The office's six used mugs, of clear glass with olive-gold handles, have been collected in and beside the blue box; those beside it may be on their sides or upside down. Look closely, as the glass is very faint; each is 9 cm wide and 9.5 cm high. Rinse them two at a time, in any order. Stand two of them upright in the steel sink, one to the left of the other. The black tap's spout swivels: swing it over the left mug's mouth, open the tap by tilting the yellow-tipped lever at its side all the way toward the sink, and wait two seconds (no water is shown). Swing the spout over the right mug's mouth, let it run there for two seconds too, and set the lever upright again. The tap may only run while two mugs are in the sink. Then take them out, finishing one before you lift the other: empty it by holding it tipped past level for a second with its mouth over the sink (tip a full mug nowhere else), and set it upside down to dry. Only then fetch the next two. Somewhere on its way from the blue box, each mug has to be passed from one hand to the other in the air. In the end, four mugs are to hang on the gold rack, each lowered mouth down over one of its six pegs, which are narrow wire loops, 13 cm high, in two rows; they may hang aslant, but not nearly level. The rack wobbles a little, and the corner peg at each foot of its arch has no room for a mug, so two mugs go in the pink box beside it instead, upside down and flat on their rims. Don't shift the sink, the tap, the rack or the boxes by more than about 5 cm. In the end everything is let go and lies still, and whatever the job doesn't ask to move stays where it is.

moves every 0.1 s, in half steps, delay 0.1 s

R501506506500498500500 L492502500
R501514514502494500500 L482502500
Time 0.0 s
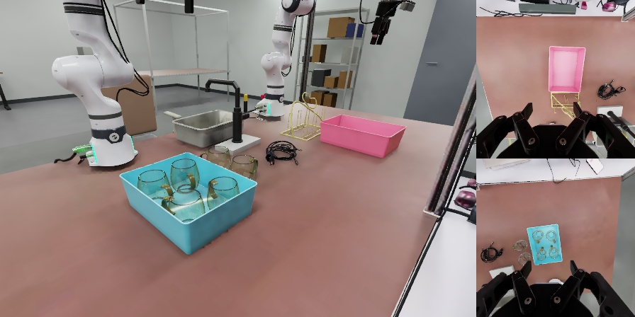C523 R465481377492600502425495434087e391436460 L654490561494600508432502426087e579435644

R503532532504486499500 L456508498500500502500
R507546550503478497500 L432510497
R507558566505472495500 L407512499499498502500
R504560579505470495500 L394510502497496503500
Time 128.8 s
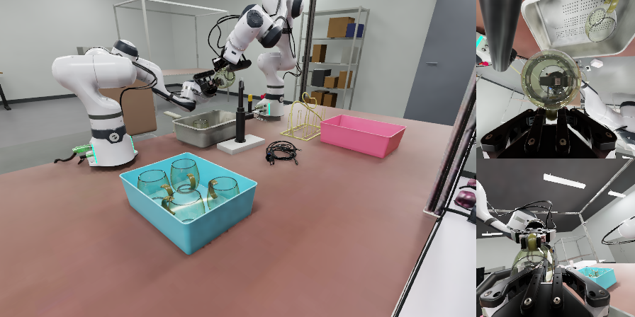C523 R471527562532462413412521458032e360511558 L472517575454555569422513438018e555439627

R499506496499502502512 L496496507
R499506494 L496498507
R499506494 L496498507
R499506494 L499498506
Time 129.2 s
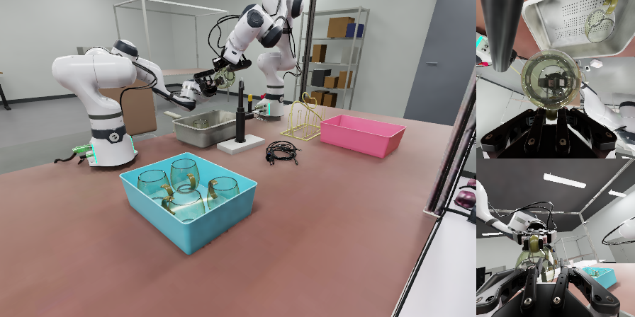C523 R471527563532462413411520459044e360511558 L471517575454556570422513439018e555439627

R499506494 L501498504
R499504494 L501498504
R499502494 L502498501
R497500497
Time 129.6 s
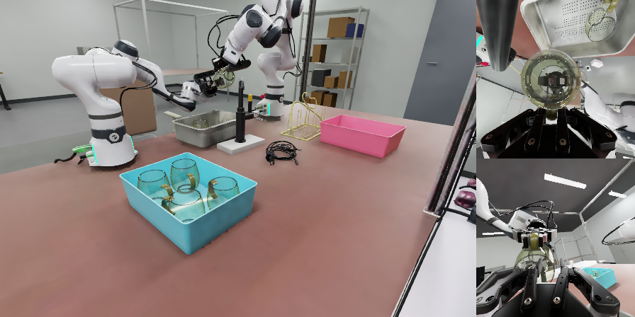C523 R471528562532461413411520459044e360511558 L471517576455555570422513439018e554440626

R497500497
R497500497
R493502506 L506496492
R491506512 L509492486
R484516528507498503500 L518484463
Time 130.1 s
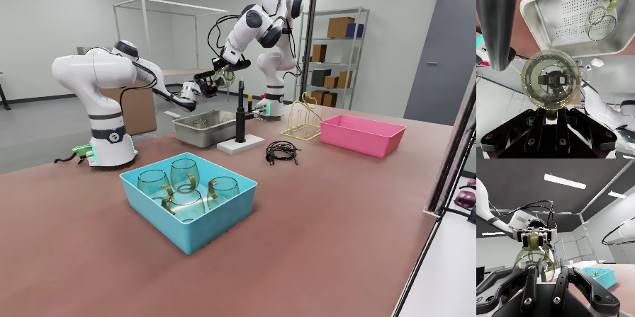C523 R471528562531461413411520459044e360512558 L471516575455555570421513439018e555440626

R477526544512496507500 L524476445
R477532540526490514500e493460496 L536466436496504501490
R476534528538488522500e477430491 L546458434492510502490
R479532509548486528500 L556454458484522504490
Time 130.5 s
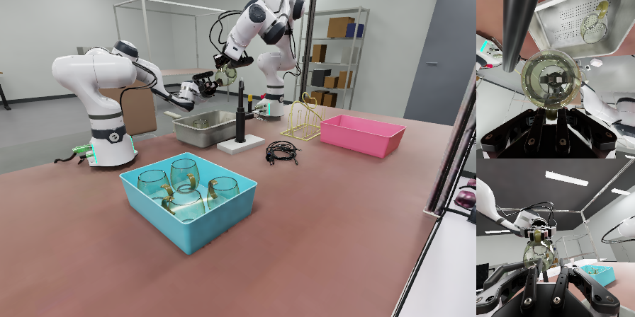C523 R469531567536466413412518456044e359509558 L476512568456556570420511441018e556442622

R483528496554486530500 L561450482477530507490
R483526481557486532500 L561450506472536511490
R481526472559486531500 L560452521468540512490
R480530468559486531500 L569458531463540511490
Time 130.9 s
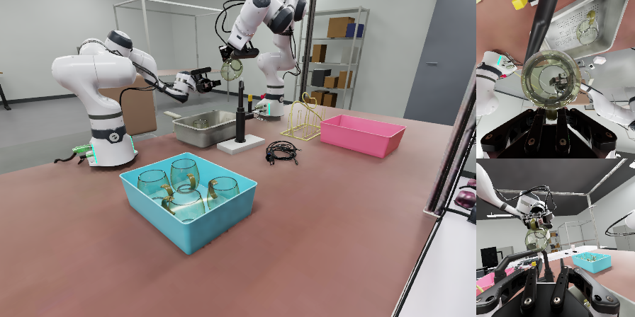C523 R468533568546490412413515453044e354497555 L485505565464561571411500455018e557442622

R478534466559486531500 L576464536463540511490
R474536469559486531500 L586478535465536508490
R473538471559486531500 L595496535467532508490
R471540472561486531500 L598516535473526506490
